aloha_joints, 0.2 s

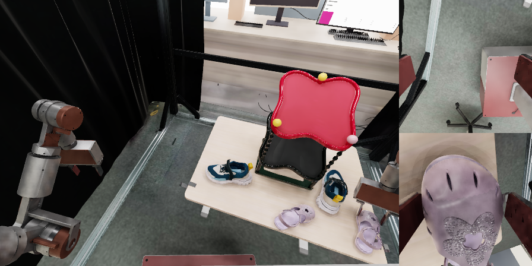R joints 122 -54 -78 -57 12 114 8, 344 -699 35, -32 -2 -95, -59 -78 22, 68. L joints -115 -87 105 -108 -11 133 -19, 465 423 198, -3 2 -100, -2 -100 -2, 84. Torso joints 0. Base. Camera 60 -2 830, 69 -1 -72, -1 -100 0
[-2.013, -1.523, 1.836, -1.882, -0.197, 2.320, -0.330, 1.00, 2.126, -0.936, -1.368, -0.994, 0.216, 1.993, 0.140, 0.80, 0.000, 0.000, 0.000, 0.000]

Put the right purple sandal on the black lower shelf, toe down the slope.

[-2.013, -1.523, 1.836, -1.882, -0.197, 2.320, -0.330, 1.00, 2.117, -0.931, -1.367, -1.081, 0.245, 2.056, 0.109, 0.32, 0.000, 0.000, 0.000, 0.000]
